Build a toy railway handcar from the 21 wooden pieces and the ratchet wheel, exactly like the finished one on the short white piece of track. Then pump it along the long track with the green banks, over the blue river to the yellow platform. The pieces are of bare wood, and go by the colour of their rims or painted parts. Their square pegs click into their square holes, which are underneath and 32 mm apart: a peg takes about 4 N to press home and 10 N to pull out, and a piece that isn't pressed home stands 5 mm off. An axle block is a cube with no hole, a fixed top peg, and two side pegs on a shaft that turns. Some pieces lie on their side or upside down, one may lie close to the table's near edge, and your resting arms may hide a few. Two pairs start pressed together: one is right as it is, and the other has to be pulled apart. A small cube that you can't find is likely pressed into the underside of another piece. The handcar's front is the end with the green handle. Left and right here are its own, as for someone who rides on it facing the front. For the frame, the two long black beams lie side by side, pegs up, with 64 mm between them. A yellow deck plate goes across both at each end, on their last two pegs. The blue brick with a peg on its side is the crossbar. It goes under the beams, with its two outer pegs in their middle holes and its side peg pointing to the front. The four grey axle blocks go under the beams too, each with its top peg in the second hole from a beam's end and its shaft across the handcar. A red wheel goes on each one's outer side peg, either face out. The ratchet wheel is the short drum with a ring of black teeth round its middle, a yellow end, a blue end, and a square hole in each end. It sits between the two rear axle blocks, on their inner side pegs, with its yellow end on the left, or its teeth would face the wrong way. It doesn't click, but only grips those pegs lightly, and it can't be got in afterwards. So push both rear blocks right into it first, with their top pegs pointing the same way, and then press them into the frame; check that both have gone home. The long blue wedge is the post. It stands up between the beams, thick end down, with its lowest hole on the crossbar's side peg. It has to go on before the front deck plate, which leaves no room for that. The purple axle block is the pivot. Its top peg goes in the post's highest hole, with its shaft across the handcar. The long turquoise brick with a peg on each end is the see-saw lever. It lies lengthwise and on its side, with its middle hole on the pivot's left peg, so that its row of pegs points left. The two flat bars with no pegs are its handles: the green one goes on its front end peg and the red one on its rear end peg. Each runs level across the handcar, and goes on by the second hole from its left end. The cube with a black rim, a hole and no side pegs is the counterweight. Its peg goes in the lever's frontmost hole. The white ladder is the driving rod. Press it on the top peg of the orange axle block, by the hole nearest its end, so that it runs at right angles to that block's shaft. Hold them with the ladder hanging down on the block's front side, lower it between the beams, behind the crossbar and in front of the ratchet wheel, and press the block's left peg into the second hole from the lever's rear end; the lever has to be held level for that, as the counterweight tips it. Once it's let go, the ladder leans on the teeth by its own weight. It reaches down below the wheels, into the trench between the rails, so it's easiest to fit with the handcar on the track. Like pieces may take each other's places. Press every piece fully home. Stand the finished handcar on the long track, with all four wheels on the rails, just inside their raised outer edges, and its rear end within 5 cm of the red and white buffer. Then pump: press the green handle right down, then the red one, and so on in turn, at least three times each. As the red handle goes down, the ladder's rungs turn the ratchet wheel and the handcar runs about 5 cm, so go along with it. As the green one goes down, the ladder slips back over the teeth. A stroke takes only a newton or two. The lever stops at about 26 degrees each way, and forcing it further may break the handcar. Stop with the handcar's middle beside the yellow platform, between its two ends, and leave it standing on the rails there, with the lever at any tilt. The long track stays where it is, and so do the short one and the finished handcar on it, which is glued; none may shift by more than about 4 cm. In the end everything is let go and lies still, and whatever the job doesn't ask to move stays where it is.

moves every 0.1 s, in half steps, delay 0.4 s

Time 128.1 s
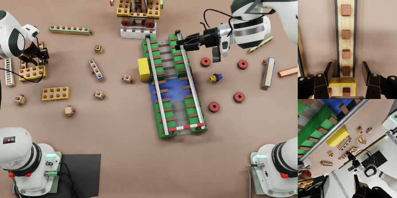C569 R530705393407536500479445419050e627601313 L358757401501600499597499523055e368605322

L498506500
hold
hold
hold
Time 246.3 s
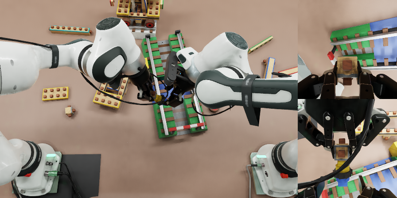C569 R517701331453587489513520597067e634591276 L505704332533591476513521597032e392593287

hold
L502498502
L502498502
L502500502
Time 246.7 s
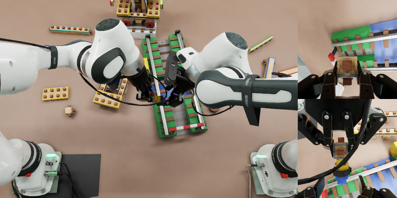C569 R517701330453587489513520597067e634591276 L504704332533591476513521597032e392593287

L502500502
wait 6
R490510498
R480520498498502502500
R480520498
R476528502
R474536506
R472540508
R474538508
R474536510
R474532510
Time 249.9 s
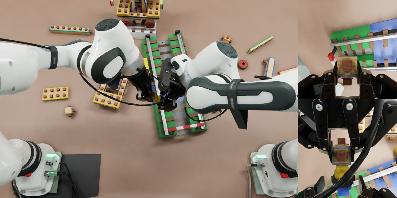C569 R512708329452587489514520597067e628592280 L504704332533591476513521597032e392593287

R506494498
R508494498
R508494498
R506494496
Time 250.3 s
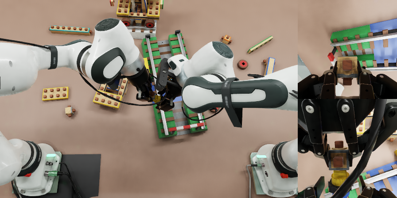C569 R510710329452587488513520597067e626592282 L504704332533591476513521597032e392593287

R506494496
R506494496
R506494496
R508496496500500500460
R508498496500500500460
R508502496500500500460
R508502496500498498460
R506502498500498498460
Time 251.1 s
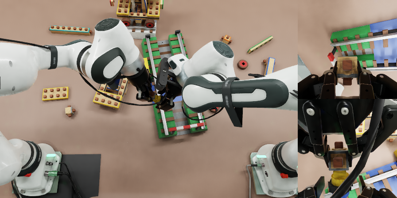C569 R510709330452587489513520597066e626592282 L504704332533591476513521597032e392593287

R504502498500498498460
R504502498500498498460
R504502498
R504502498
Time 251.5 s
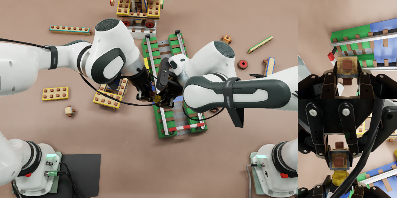C569 R511709329451587489513520597045e626592282 L504704332533591476513521597032e392593287

R504502500
hold
hold
hold
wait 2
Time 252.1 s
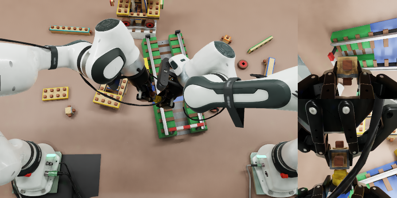C569 R511709329452587488513521597045e626592282 L504704331533591476513521597032e392593287

R494494502 L502500498500504500490
R488490502502500502490 L506502494498506500490
R486486502 L508502492498506504490
R482484504 L508502490498506508490
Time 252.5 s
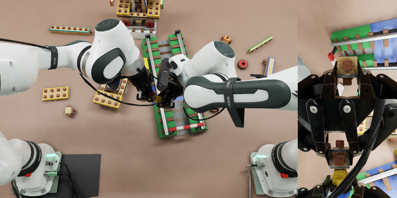C569 R511709329452587488513520597045e627592282 L504704332533591476513521597032e392593287

R480482504 L510502490500502506490
R480480506502502504490 L510504490504498506490
R478482508502504506490 L508504492504494502490
R478484508502504506490 L506504492504492500490
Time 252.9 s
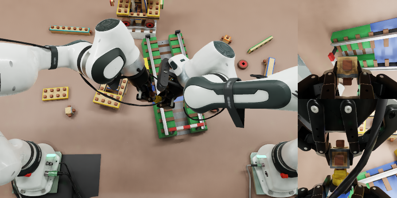C569 R511709329452587488512520597045e627592281 L504704331533591476514521597032e392593287

R478484508502504504490 L504506492504496496490
R478484508502504504490 L504504494502498492490
R478482508502504506490 L502504494500502494490
R476482510502504506490 L500502494500506498490
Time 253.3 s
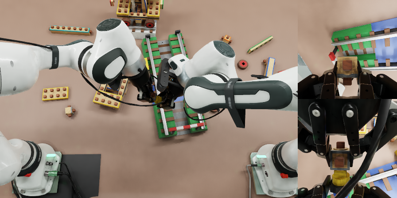C569 R512708329453587488511519597045e627592281 L505704331532591475514521597032e392593287

R476482508502504506490 L500500494502504502490
R476482506500504506490 L502502492
R482488504 L500502494
R486492502498504502490 L498502496502500504490
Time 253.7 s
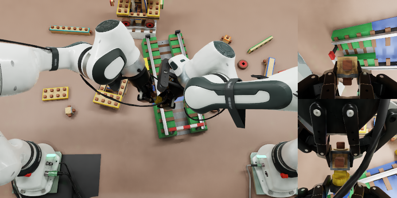C569 R512709329453587488511519597045e627592281 L505704331534591475514522597032e392593287

R488494502 L500502496
R490498500 L498502498
R494502500 L498502500
R494502500
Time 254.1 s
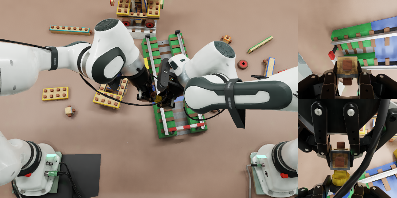C569 R511708329452587489512519598045e627592281 L505704331535590475514521597032e392593287

R494502498 L498504498
R494502498 L498504498
R494502498 L498504498
R494502498 L498504498
R494502498 L498504498
R494502498 L498504498
R494502498 L498504498
R496504498 L498504498
R496504498 L500504498
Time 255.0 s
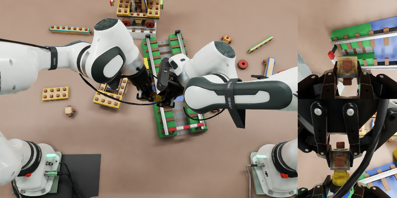C569 R511708330452587489512519597045e627592281 L505704332535590475513521597032e392593287

R496504500 L500504498
R496504500 L500504500
R498502500
R498502502
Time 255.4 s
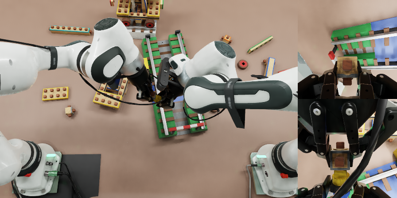C569 R511708329451587489513520597045e627592281 L504704331534590475514522597032e392593287

R498502502
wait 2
L502504500
L502504498
L504504498
L504504498504500502517
L504504498504500502517
L504502498504500502517
R506506500 L504502498504500502510
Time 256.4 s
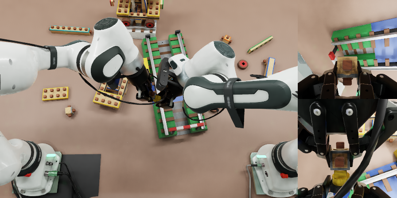C569 R511708329451587489513520597045e627592281 L504704332534590474513522597032e392593287

R520524498498500494490 L502502498
R528530498498500492490
R526526498498500494490
R524518500
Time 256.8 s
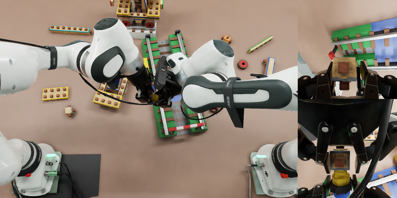C569 R508705330450586489512519597045e626592281 L504704332534591475514522597049e392593287

R518508502 L496502504
R512500502 L496500504
R506494500 L498500504
R504492498 L486470510
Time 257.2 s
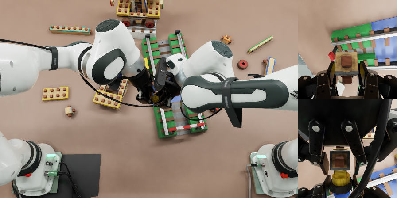C569 R509708329451586488512520597045e625592282 L505704331534591476514521597048e392593287

R504492498 L474442516496500498500
R504492498 L448434520498508496500
R504492498 L422434518498518496500
R504492498 L428446512500520496500
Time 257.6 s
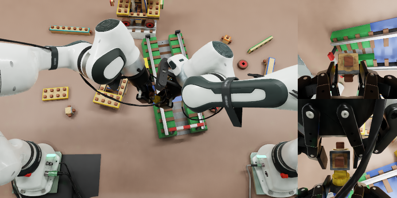C569 R510709330452587488513520597045e625592282 L504704332533591476513521597048e392593287

R504494498 L420478504502524496500
R504496498 L414506494504530496500
R504500498 L406528490504534496500
R504502498 L416524488502530496500
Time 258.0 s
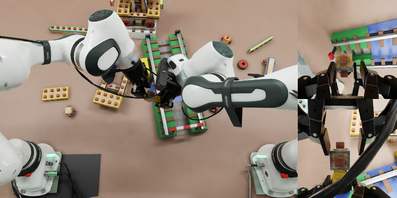C569 R510709330452587488513520597045e626592282 L499699336533591474516521596048e389592285

R502502498 L414524490502530494518
R502502500 L412520490502534494518
L404522490502536492517
L418514490502530492500
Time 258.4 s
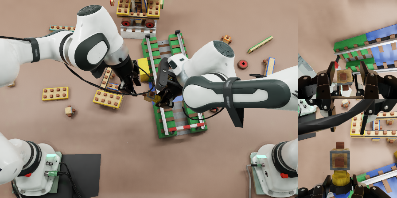C569 R510708329452587488512520597045e626592282 L489701337530591472527520594048e386592283

L416516490502530492500
L414518488502532492500
L408522488502536492500
L422516488500530492500
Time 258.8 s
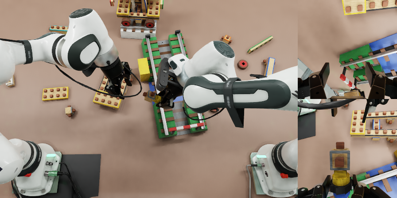C569 R511709329452587488512520597045e626592282 L477708338527591469541518589066e384592283

L420516488500530490500
L418518488500532490500
L410522490500536490500
L424516488500530490500
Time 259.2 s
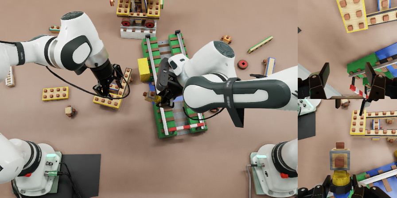C569 R511709329452587488512520597045e626592282 L466714339524591466553517583066e382591283

L424516488500530490500
L422520488498532488500
L414524490498534488500
L428518490498530488500
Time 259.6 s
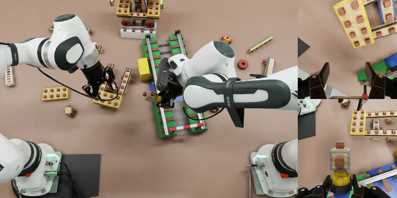C569 R511709329452587488512520597045e626592282 L455719340521591463565515574066e381591284

L426522492498530488500
L426526492498532488500
L418532494496534488500
L432528494496528490500
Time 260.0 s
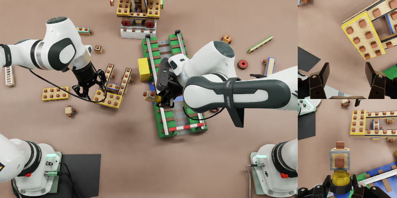C569 R511709329452587488512520597045e626592282 L443725340518590461575513565066e380592285

L430532496494530488500
L428536496494532488500
L420542498494534488500
L434536496494528490500
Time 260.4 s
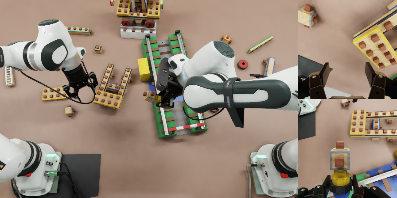C569 R511709329452587488512520597045e626592282 L432729340516590459584510553066e379592286

L432538498494528488500
L432538498496530488500
L432538500496530488500
L438536500496526488500
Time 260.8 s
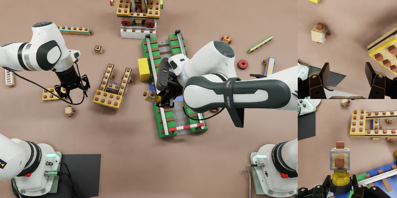C569 R511709329452587488512520597045e626592282 L421735340513589456591507541066e380592289

L454528500496520490500
L470528496498514492500
L482528492498512492500
L488526490500510494500
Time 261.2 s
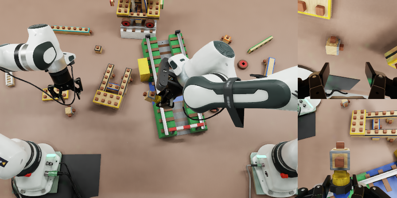C569 R511709329452587488512520597045e626592282 L411740341510587452596504528066e380593294

L490526488500508494500
L492522486500506494500
L492520486498506494500
L494518488498506494500
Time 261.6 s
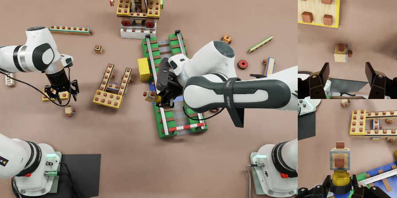C569 R511709329452587488512520597045e626592282 L406744340509587451597503522066e381594298

L494520488498506494500
L496516490500504494500
L498512492500502494500
L500506494500502494500
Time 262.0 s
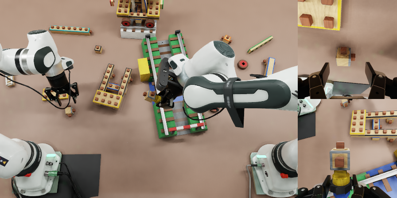C569 R511709329452587488512520597045e626592282 L405747339508587451598503520066e382595300

L502502494500502492500
L502500496500502492500
L502500496500502492500
L502500496500500494500
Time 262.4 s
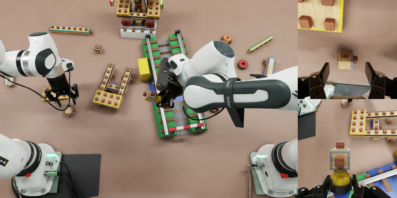C569 R511709329452587488512520597045e626592282 L404749338507587450598503519066e383595302

L504500496
L504500498
L506498498
L506498500
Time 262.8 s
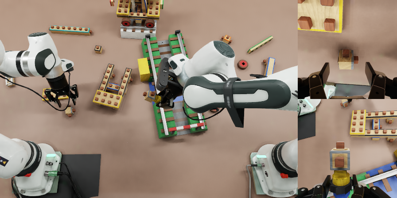C569 R511709329452587488512520597045e626592282 L404750338508586450598501518066e383595302

L504498500
hold
hold
hold
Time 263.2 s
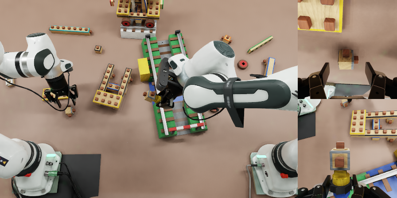C569 R511709329452587488512520597045e626592282 L404750338509586450598500518066e383595302

hold
hold
L502510492
L504520486
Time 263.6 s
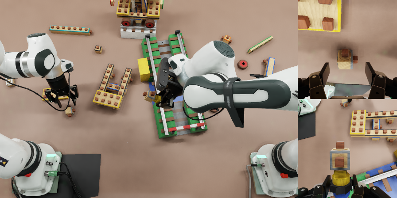C569 R511708329452587488512520597045e626592282 L404750338509586450598500518066e383595302

L504528482498498500500
L502526484
L500526486
L500526488
L502528488
L502526490
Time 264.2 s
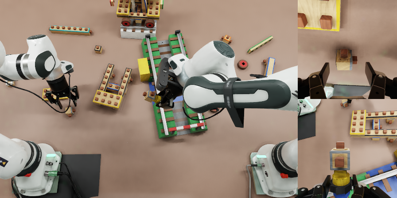C569 R511708329452587488512520597045e626592282 L405751336510586451598499519066e383595302

L502524490
L504524490
L504522490
L504520490
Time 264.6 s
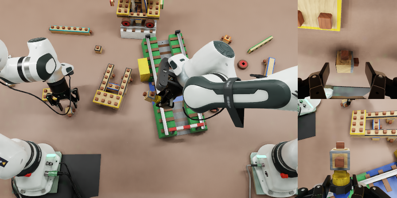C569 R511708329452587488512520597045e626592282 L405754335511586451598499520066e384596303

L502516492
L502514494
L502512496
L502512496
